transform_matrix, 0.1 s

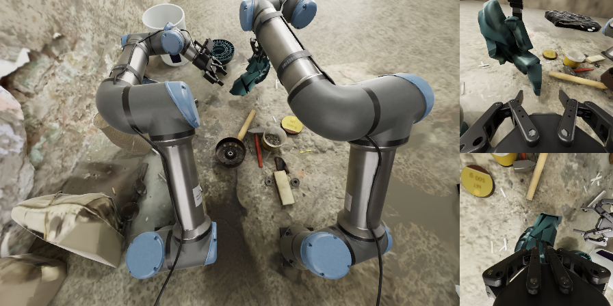R 795 -119 220, 1 17 -98, 7 98 17, 10. L 759 45 136, -21 -76 -61, -98 18 11, 79. Camera 77 14 769, 40 0 -92, 0 -100 0
right matrix: -0.998 0.068 0.015 0.795 0.069 0.982 0.174 -0.119 -0.003 0.175 -0.985 0.220; gripper: 0.010
left matrix: -0.024 -0.978 -0.207 0.759 -0.623 0.176 -0.762 0.045 0.781 0.111 -0.614 0.136; gripper: 0.079

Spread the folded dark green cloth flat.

right matrix: -0.998 0.068 0.013 0.795 0.069 0.982 0.173 -0.119 -0.001 0.174 -0.985 0.219; gripper: 0.000
left matrix: -0.023 -0.978 -0.207 0.759 -0.623 0.176 -0.763 0.042 0.782 0.111 -0.613 0.134; gripper: 0.063
